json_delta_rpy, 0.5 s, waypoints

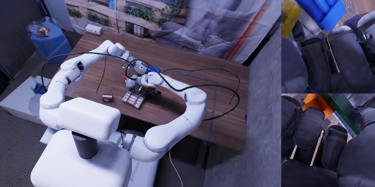R 504 64 79, 41 -2 -91, -18 -98 -5, 13, tips -46 -153 236, -44 -174 236, -19 -136 143, 4 -133 146, 21 -137 140. L 636 45 101, 66 7 -75, 5 -100 -5, 10, tips -76 156 213, -76 175 214, -35 142 113, -14 142 110, 7 145 107. Camera -170 -242 1221, 48 18 -86, 34 -94 0

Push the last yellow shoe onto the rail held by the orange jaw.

{"right": {"position": {"x": 2.5, "y": -0.8, "z": 0.8}, "rotation": {"roll": 0.0, "pitch": -0.2, "yaw": -0.3}, "grip": 0.00, "thumb": {"thumb_x": 0.1, "thumb_y": 0.0, "thumb_z": 0.0}, "index": {"index_x": 0.0, "index_y": 0.1, "index_z": -0.1}, "middle": {"middle_x": 0.1, "middle_y": 0.1, "middle_z": 0.2}}, "left": {"position": {"x": -2.1, "y": -1.1, "z": -1.7}, "rotation": {"roll": -0.2, "pitch": 0.3, "yaw": -0.2}, "grip": 0.24, "thumb": {"thumb_x": -2.8, "thumb_y": -4.8, "thumb_z": 1.9}, "index": {"index_x": -1.6, "index_y": 3.5, "index_z": 1.1}, "middle": {"middle_x": 0.1, "middle_y": -0.1, "middle_z": 0.2}}}
